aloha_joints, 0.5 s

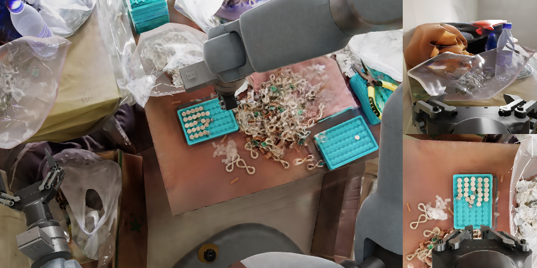R joints -115 -64 48 106 84 -28 -19, 407 -226 97, 0 0 -100, 96 -28 0, 14. L joints 75 -79 -32 -116 -9 25 6, 536 212 153, 95 -14 -28, -15 -99 -1, 103. Camera 168 -2 1117, 20 -13 -97, -56 -83 0
[1.313, -1.377, -0.554, -2.023, -0.163, 0.445, 0.097, 1.00, -2.006, -1.109, 0.833, 1.855, 1.465, -0.491, -0.329, 0.13]

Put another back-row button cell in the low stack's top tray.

[1.313, -1.377, -0.554, -2.023, -0.163, 0.445, 0.097, 1.00, -2.208, -1.246, 0.869, 1.665, 1.543, -0.441, -0.288, 0.13]
